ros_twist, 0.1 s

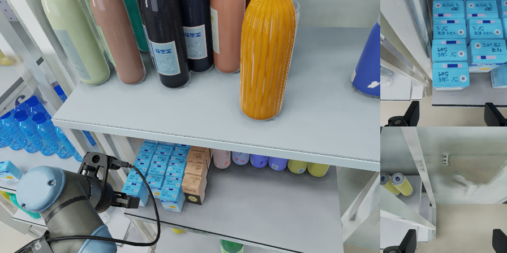R 377 -347 418, 48 -2 -88, -1 -100 2, 88. L 321 351 110, 40 -1 -91, -1 -100 0, 76. Camera 72 10 757, 61 26 -75, 25 -96 -12

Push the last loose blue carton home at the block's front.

right_twist: {linear: {x: 0.000, y: 0.000, z: 0.000}, angular: {x: 0.00, y: 0.00, z: 0.00}}
right_gripper: {position: 0.088}
left_twist: {linear: {x: 0.063, y: 0.216, z: 0.075}, angular: {x: 0.00, y: 0.00, z: 0.22}}
left_gripper: {position: 0.076}
